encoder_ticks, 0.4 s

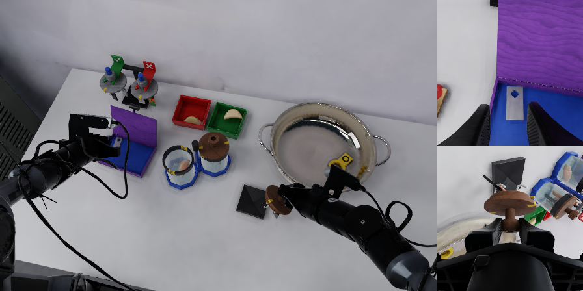R joints 21 80 -37 57 19 -14, 298 -114 114, 47 49 -74, 2 83 56, 26. L joints 19 89 -32 56 -14 -47, 358 364 85, 71 4 -71, 5 -100 0, 24. Camera 22 -10 796, 47 10 -88, 20 -98 0
2289,2961,1631,2691,2263,1888,26,2261,3058,1685,2682,1887,1508,24

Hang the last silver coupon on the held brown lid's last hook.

2289,2961,1631,2691,2263,1888,0,2231,3167,1622,2683,1907,1506,24
